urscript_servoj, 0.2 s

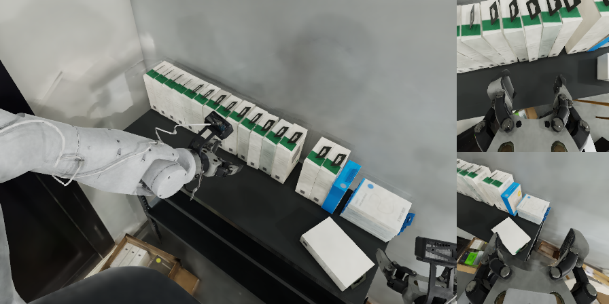R joints -54 -67 90 -117 -54 -6 75, 548 -225 206, 86 34 -39, 38 -92 4, 120. L joints -61 -64 78 -109 -59 10 13, 572 241 152, 80 -15 -58, -19 -98 -1, 80. Camera 163 -51 812, 51 36 -78, 58 -82 0
servoj([-0.9430, -1.1647, 1.5745, -2.0409, -0.9381, -0.1029, 1.3127]) # right
rq_move(0) # right
servoj([-1.0671, -1.1088, 1.3688, -1.9054, -1.0332, 0.1729, 0.2277]) # left
rq_move(86) # left

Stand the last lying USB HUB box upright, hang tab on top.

servoj([-0.9408, -1.1197, 1.5757, -1.9861, -0.8336, -0.2044, 1.3271]) # right
servoj([-1.1830, -1.0403, 1.4347, -2.0044, -1.0047, 0.1846, 0.2170]) # left
rq_move(85) # left
